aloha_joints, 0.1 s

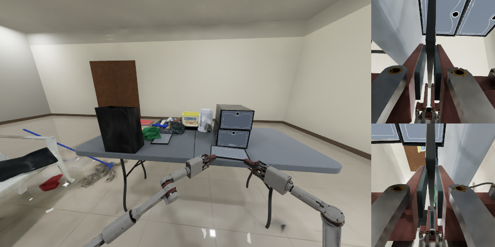R joints 117 -93 -56 -105 57 73 36, 676 -336 38, 89 46 1, 1 0 -100, 8. L joints -120 -97 145 -91 1 24 -112, 715 -156 38, 61 -79 0, -1 0 100, 8. Torso joints 172. Base. Camera 98 1 428, 96 1 -28, 2 -100 1
[-2.102, -1.688, 2.537, -1.582, 0.021, 0.420, -1.955, 0.11, 2.044, -1.629, -0.979, -1.826, 1.002, 1.276, 0.625, 0.11, 0.172, 0.000, 0.000, 0.000]

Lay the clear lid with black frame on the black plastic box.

[-2.102, -1.688, 2.537, -1.582, 0.021, 0.420, -1.955, 0.00, 2.044, -1.629, -0.979, -1.825, 1.003, 1.276, 0.625, 0.00, 0.172, 0.001, 0.010, 0.000]
